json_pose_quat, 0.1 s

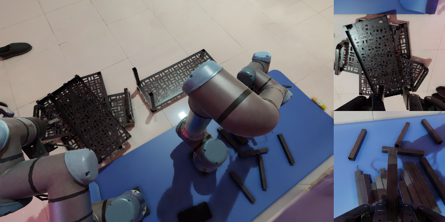R 81 -580 128, -49 11 -86, 22 97 0, 22. L 377 290 421, 45 2 -89, 1 100 3, 36. Camera -2 24 1003, 34 -20 -92, -51 -86 0
{"right": {"position": [0.081, -0.580, 0.128], "rotation": [0.258, -0.109, -0.959, -0.030], "gripper": 0.022}, "left": {"position": [0.377, 0.290, 0.421], "rotation": [0.233, 0.009, 0.972, 0.012], "gripper": 0.036}}

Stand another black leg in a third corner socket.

{"right": {"position": [0.080, -0.580, 0.135], "rotation": [0.258, -0.109, -0.959, -0.029], "gripper": 0.000}}
